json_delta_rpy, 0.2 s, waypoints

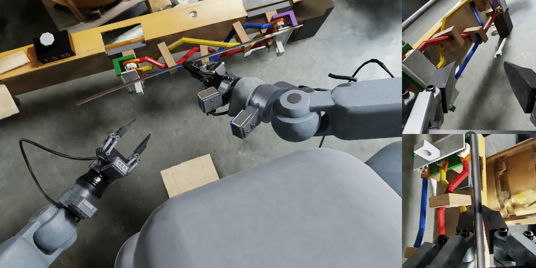R 399 -53 400, 75 50 -43, 50 -1 86, 10. L 307 105 335, 53 -81 -24, -79 -38 -48, 51. Camera 101 23 1206, 16 -6 -98, -35 -94 0

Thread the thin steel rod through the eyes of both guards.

{"right": {"position": {"x": -12.7, "y": 29.9, "z": -56.8}, "rotation": {"roll": -1.2, "pitch": -16.2, "yaw": 1.5}, "grip": 0.00}, "left": {"position": {"x": -11.5, "y": 5.2, "z": 11.3}, "rotation": {"roll": -7.5, "pitch": 9.6, "yaw": -4.9}, "grip": 0.49}}
